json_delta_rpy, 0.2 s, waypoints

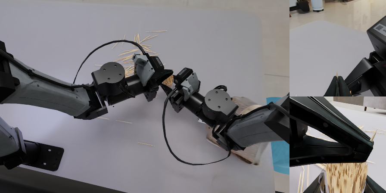R 294 15 38, 56 81 -14, 82 -57 0, 38. L 300 14 86, 59 -78 -21, -80 -60 0, 2. Camera 47 -9 550, 34 16 -93, 19 -98 -10

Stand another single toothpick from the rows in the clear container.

{"right": {"position": {"x": -0.7, "y": -1.8, "z": -1.8}, "rotation": {"roll": -0.8, "pitch": 0.6, "yaw": -0.1}, "grip": 0.32}, "left": {"rotation": {"roll": 0.0, "pitch": -0.1, "yaw": 0.0}, "grip": 0.10}}
